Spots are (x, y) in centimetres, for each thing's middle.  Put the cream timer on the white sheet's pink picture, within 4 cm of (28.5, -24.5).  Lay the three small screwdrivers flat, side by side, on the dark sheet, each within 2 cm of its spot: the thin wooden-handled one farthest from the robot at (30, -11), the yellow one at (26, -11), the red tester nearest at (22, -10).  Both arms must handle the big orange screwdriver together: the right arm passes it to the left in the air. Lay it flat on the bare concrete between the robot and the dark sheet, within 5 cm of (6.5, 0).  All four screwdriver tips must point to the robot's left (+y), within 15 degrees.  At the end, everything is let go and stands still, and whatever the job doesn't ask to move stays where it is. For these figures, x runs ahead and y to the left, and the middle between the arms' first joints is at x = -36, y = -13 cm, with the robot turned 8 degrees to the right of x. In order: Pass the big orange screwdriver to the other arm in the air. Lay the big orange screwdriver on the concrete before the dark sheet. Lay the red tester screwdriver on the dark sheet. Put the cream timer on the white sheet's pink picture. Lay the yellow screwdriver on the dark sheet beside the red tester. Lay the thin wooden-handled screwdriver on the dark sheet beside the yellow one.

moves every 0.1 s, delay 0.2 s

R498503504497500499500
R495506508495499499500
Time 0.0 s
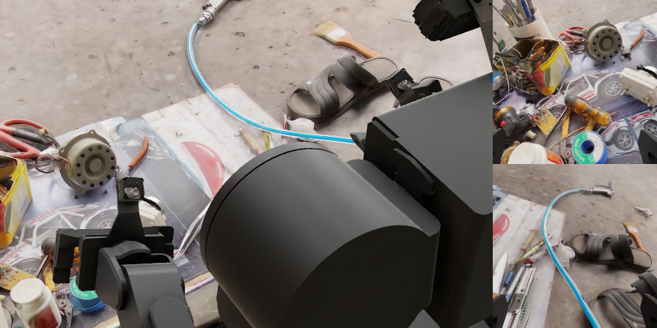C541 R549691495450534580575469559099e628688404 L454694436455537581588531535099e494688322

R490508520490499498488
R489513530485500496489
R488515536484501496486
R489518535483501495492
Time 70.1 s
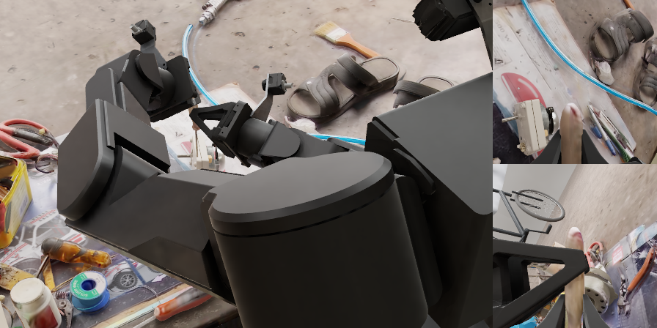C541 R480697501418507557533586538012e586682434 L481696509545567559585447495012e464644405

L498496502501500501495
L498496501501500500506
L498496501
L498496502
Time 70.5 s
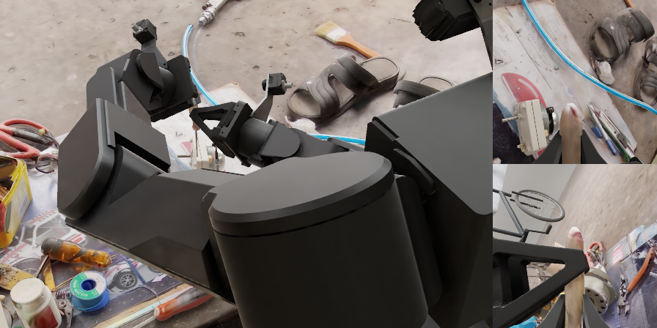C541 R480697501418507557533586538012e586682434 L481696509545567559585447495012e464644405

L500497502
L498498501
L498498501
L499498501
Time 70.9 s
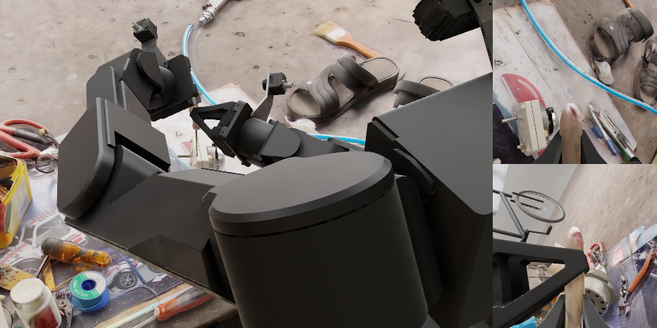C541 R480697501418506557533586538012e586682434 L481696509545567559585448494012e464644405

L499498501
R500500500500500500518 L499498501
R500500500500500500518 L500498501
R500500500500500500512
L502506496
L502508496
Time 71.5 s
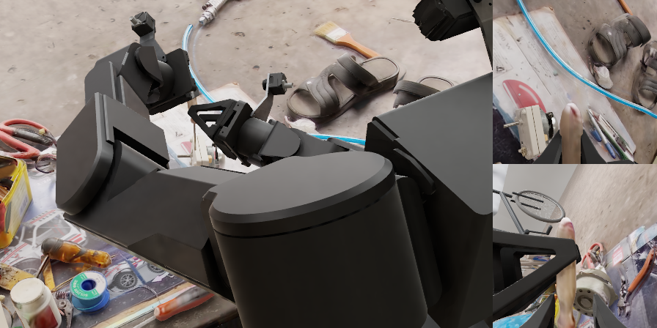C541 R480696501418506557533586538029e586682434 L481693510545566561585448493012e463643406

L503506497
L502506497
R503499500 L500507497
R506498500 L498506498
R519495501500500500508 L493507498499501502500
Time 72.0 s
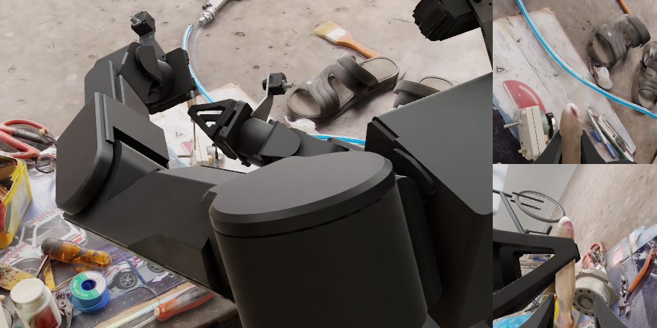C541 R480697501418506557533586538029e587682434 L481694510545566560585448494012e463643406

R529493501500500501508 L487508498499501504500
R538492502501501501521 L487510497500503508500
R540493504501501501518 L489506499501505511500
R532491503502500501510 L491502500501504510500
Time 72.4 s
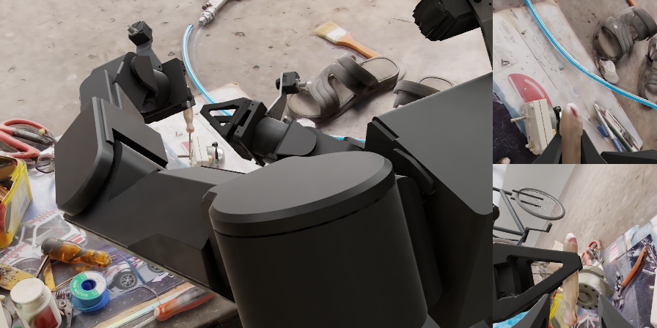C541 R489696501418508556534586538043e594683433 L478698508544568559587452492012e463643406

R525493503501501501509 L488504499502506513500
R521493502501501502508 L488507497503509517500
R512494500501500502505 L486508496502508518500
R507497501 L483508495502508519500
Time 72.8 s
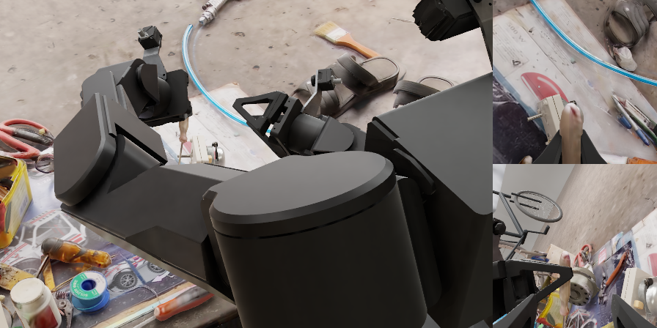C541 R500695502418507557533586538059e602685431 L478702507537574556593468480012e463641407

R502496501 L482506494503509519500
R500496501 L485505496503510518500
R501496501 L487504497503510518500
R501497500 L487504497503509518500
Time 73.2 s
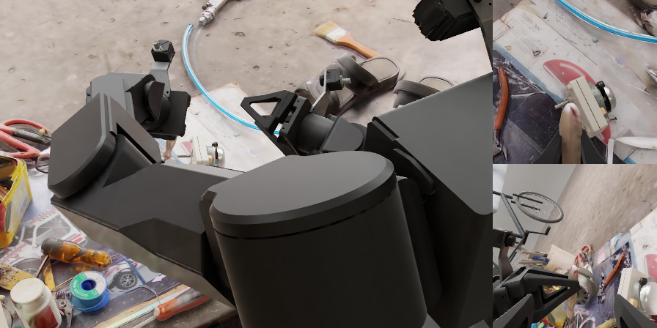C541 R502695502418506556533586539059e604685430 L473708504525580554595492468012e462640407

R500498500 L487504496503510518500
L486506495503510518500
L486507495503509518500
L487506495503509518500
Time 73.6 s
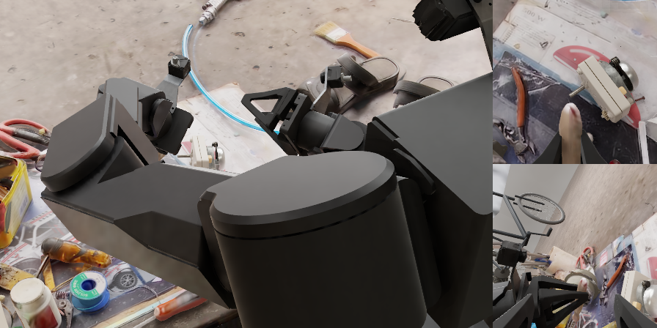C541 R502694502418506557533586539059e604685430 L470713502513583554588516455012e461639406

L489508494503510518500
L490510493502510518500
L489511493502510517500
L490512492502510517500
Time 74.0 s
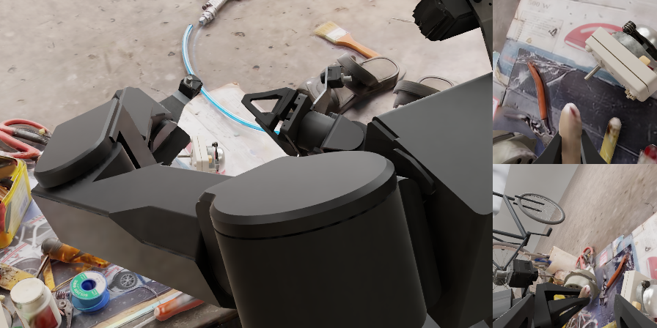C541 R502694502418506557533586539059e604685430 L466716501499582557574539446012e460638406

L489514491501509517500
L491517490501509516500
L492523494500506512500
L493528498499504507500
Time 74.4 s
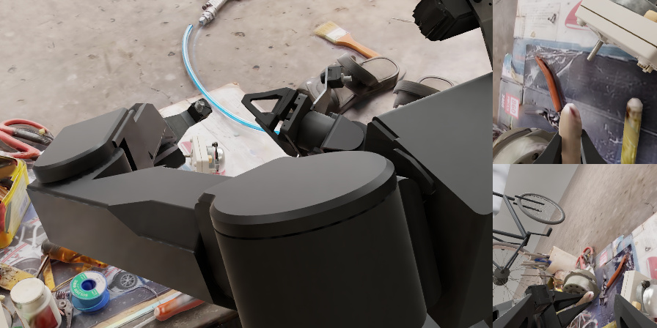C541 R502694502418506557533586539059e604685430 L462719500487578562554558439012e461639406

L490530502499501505500
L498528505
L499520502
L495513498498498502500
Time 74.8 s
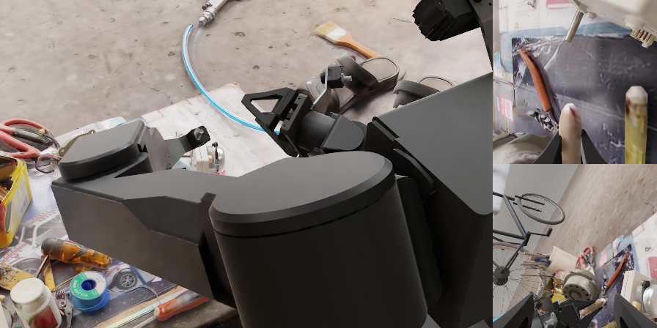C541 R502694502418506557533586539059e604685430 L461728501487576563548561437012e467641409

L492506498
L492504497
L500501500499500502514
L504498501500501501509
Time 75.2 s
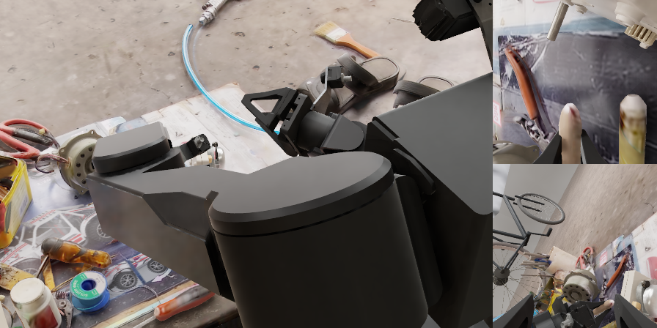C541 R502694502418506557533586539059e604685430 L458731500484577562549561437012e473643412

L505496500500501500506
L505495499
L499489494
L493483489
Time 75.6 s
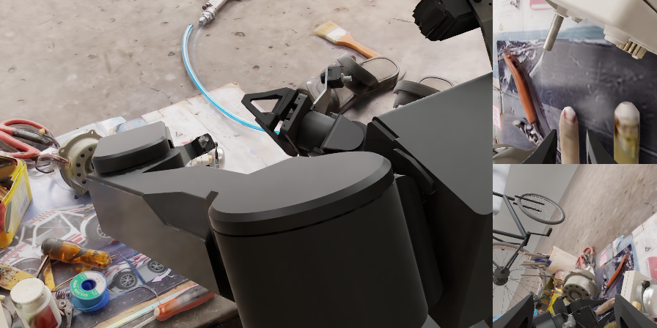C541 R502694502418506557533586539059e604685430 L462731501486577562548560436021e470642411

L498474488501500500511
L505467490502501499511
L513461495503503498523
L510461498503503499518
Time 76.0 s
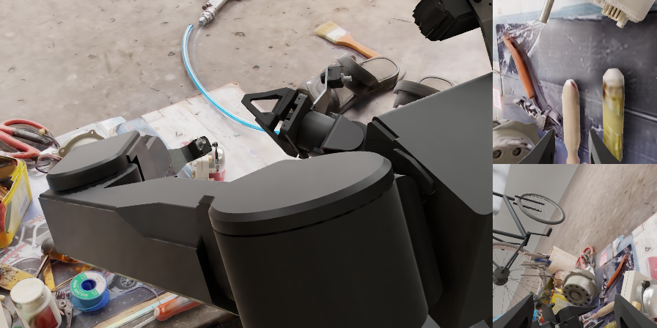C541 R502694502418506557533586539059e604685430 L460726493483579559549559436030e460641404

L506466498503502499511
L502474497
L500479497501500500512
L498482498501500500512
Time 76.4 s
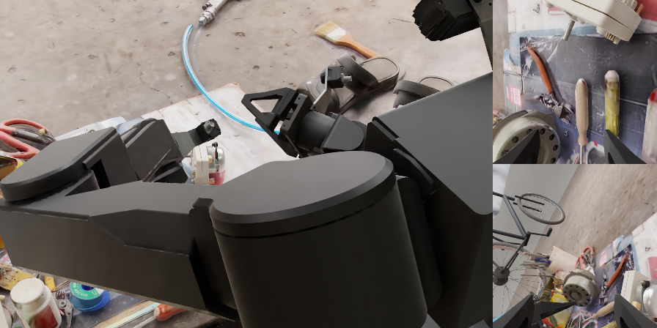C541 R502694502418506557533586539059e604685430 L464716491485577561548560436047e452638398

L498481500502500500508
L496483499
L496485499
L496485500
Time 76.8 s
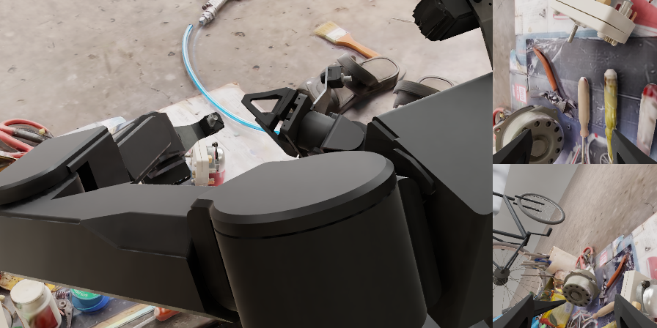C541 R502694502418506557533586539059e604685430 L465712490485577562548560436059e450637396

L495485500
L495486501
L494489501
L494492502
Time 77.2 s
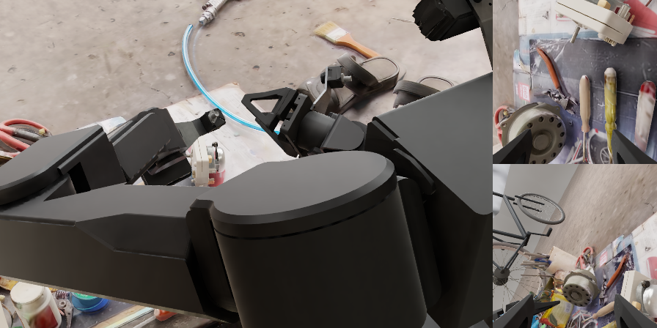C541 R502694502418506557533586539059e604685430 L465709489485577562548560436059e448636394

L494493502
L493493502
L493493502
L494494502
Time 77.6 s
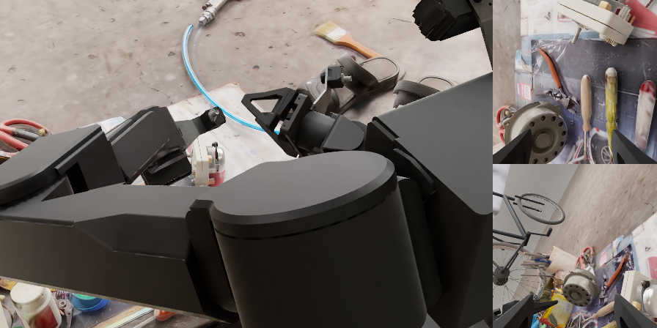C541 R502694502418506557533586539059e604685430 L465709489485577562548560437059e448636394

L498497501
hold
hold
hold
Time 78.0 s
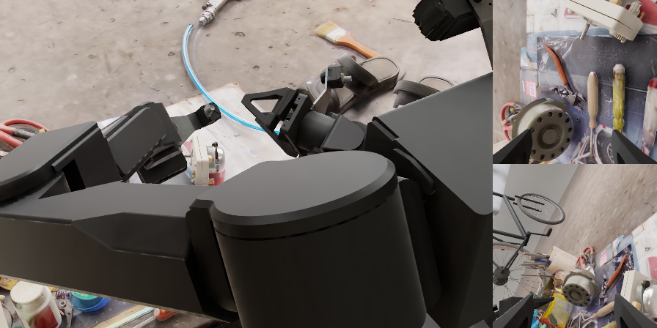C541 R502694502418506557533586539059e604685430 L464707489484577562548561437059e447635394

hold
hold
hold
hold
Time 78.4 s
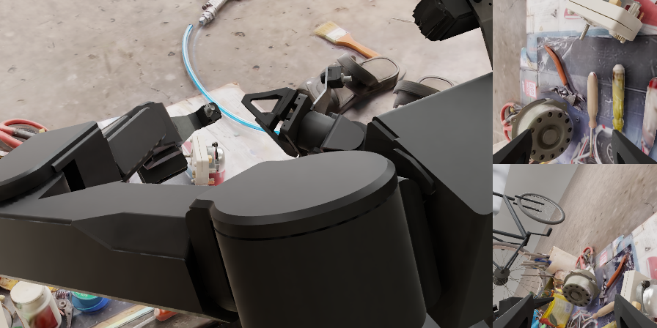C541 R502694502418506557533586539059e604685430 L464707489484577562548561437059e447635394

hold
hold
hold
hold
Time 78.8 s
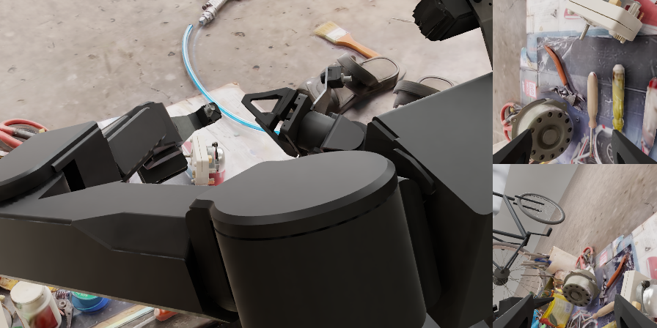C541 R502694502418506557533586539059e604685430 L464707489484577562548561437059e447635394

hold
hold
hold
hold
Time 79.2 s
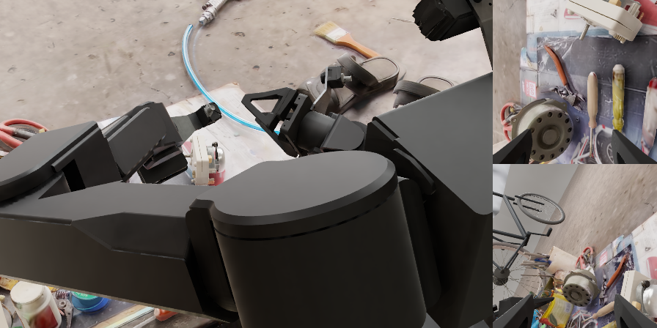C541 R502694502418506557533586539059e604685430 L464707489484577562548561437059e447635394

done
